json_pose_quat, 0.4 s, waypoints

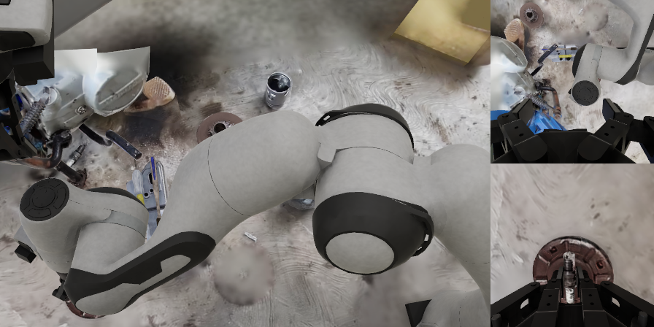R 202 383 38, -17 12 -98, 80 -56 -21, 14. L 299 304 521, 0 -1 -100, -100 2 0, 85. Camera 0 104 1019, 37 -6 -93, -17 -99 0
{"right": {"position": [0.202, 0.383, 0.038], "rotation": [0.093, -0.881, -0.461, 0.050], "gripper": 0.014}, "left": {"position": [0.299, 0.304, 0.521], "rotation": [0.002, 0.701, -0.713, 0.002], "gripper": 0.085}}

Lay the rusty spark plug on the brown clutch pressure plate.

{"right": {"rotation": [0.095, -0.883, -0.458, 0.051], "gripper": 0.028}, "left": {"rotation": [0.002, 0.702, -0.712, -0.004]}}
